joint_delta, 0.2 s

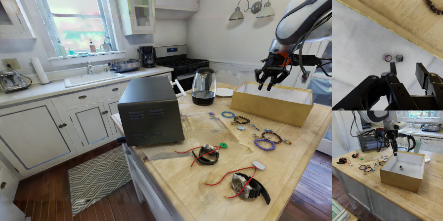R joints -35 8 4 -127 -4 144 25, 499 -305 147, 13 -10 -99, 79 61 4, 35. Camera 302 467 382, 71 -53 -47, -63 -78 -6

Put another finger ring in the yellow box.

R507404507375533527496499
